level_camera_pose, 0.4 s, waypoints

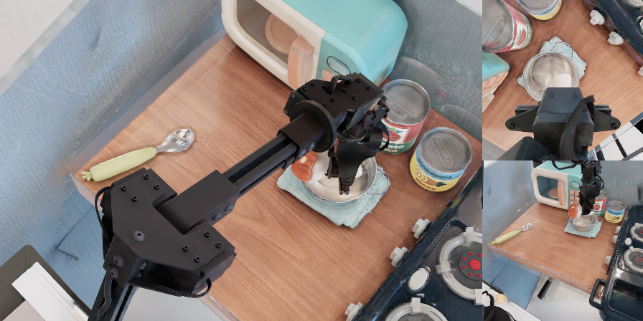R 114 772 362, 0 100 0, 1 0 -100, 13. Camera 864, 0 90 43, 100 0 0
R528693341500600500501500400013

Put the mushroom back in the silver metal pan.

R531695344499600499501499400000
